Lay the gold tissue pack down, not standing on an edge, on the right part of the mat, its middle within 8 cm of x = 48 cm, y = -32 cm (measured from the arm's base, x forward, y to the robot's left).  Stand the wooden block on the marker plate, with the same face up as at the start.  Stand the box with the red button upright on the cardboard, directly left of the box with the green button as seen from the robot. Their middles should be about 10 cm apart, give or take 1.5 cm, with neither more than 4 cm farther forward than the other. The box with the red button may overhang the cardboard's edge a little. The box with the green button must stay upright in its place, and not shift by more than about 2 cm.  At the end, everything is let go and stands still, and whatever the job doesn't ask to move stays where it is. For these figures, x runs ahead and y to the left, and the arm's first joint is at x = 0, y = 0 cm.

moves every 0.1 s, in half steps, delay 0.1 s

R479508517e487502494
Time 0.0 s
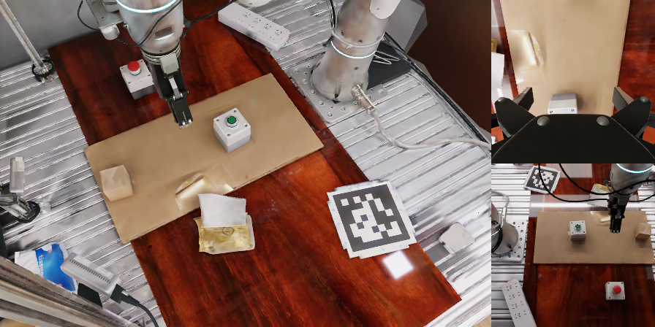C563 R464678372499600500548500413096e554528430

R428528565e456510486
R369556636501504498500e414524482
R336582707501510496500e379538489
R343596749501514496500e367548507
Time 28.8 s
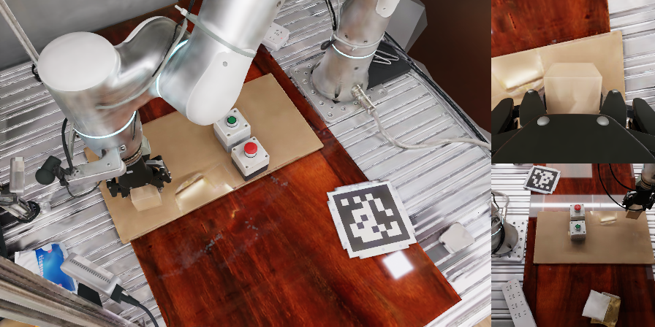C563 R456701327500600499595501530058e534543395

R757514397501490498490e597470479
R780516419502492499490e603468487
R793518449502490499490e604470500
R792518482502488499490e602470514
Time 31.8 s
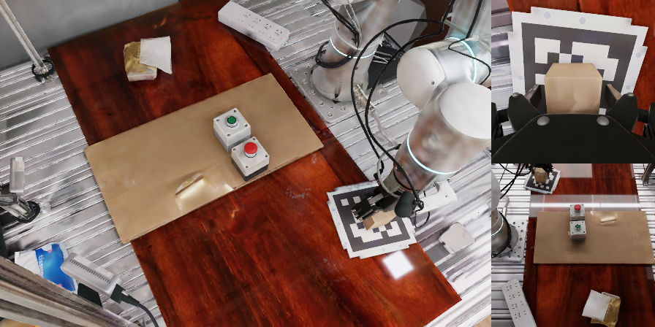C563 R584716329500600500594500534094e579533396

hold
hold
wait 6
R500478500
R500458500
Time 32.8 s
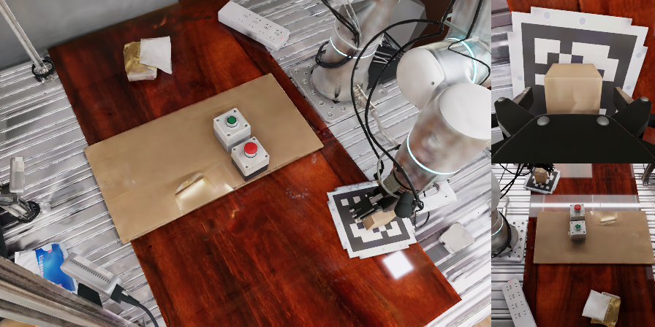C563 R583716329500600500594500534096e578533398

R503418490
R504390487
R509378476495500496500
R512384470493500496500
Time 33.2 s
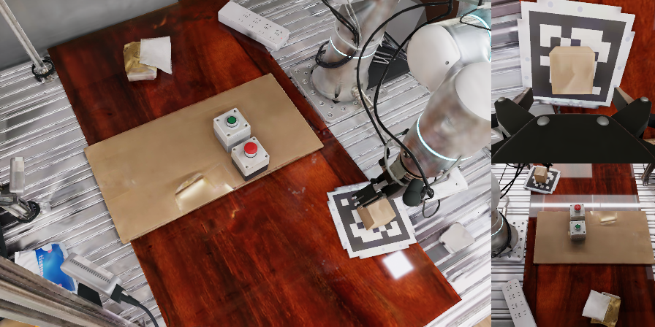C563 R582703332498600503594500534096e573528411

R510426472492500498500
R508464477492500498500
R504492495
hold
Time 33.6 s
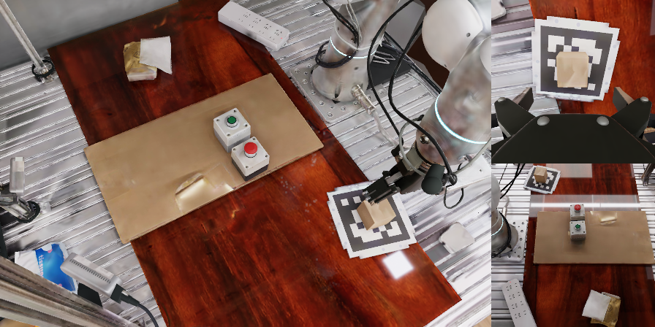C563 R583691329500600500594500534096e569526422

hold
hold
hold
hold
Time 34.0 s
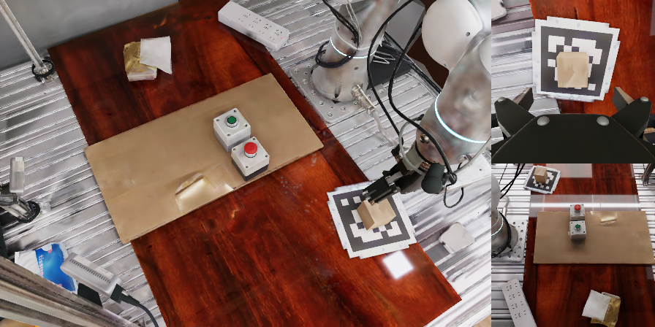C563 R584691329500600500594500534096e569526423

hold
hold
hold
hold
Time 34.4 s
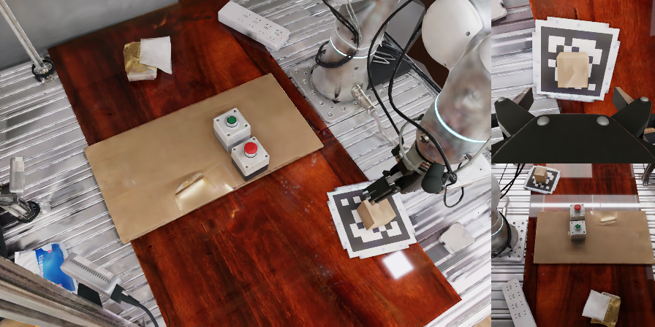C563 R584691329500600500594500534096e568526423

hold
hold
hold
hold
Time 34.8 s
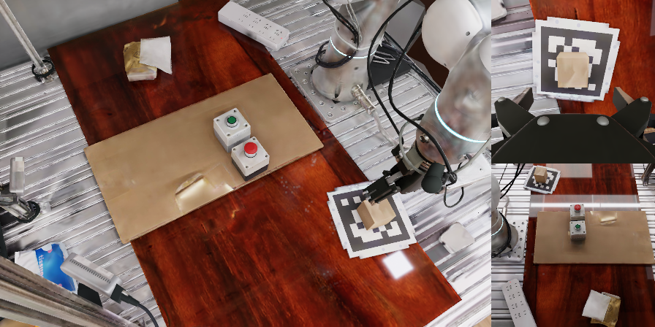C563 R584691329500600500594500534096e568526423

done
